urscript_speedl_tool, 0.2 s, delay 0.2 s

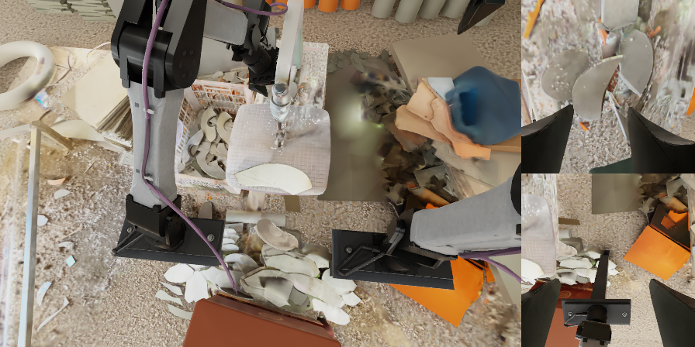R 305 256 321, 3 89 46, 99 3 -11, 85. L 7 603 518, 39 88 26, 92 -35 -20, 52. Camera 1073, -5 92 39, 100 5 0

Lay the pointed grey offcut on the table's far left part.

speedl(in_tool([0.000, 0.000, 0.000, 0.00, 0.00, 0.00]), a=5) # right
rq_move(3) # right
speedl(in_tool([0.002, 0.004, -0.004, -0.01, 0.02, -0.01]), a=5) # left
rq_move(107) # left
